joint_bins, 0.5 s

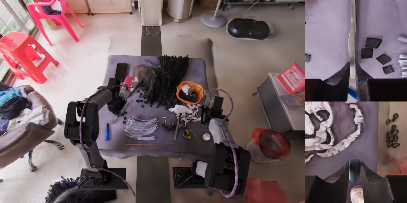R joints -14 76 38 -18 1 -9, 283 -312 54, 55 -16 -82, -13 -99 10, 18. L joints -7 110 70 -41 4 25, 344 191 15, 16 -9 -98, -53 -85 -1, 9. Camera -86 -23 886, 51 1 -86, -1 -100 -1

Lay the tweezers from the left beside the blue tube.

127 135 120 143 127 127 15 128 128 128 128 128 128 0
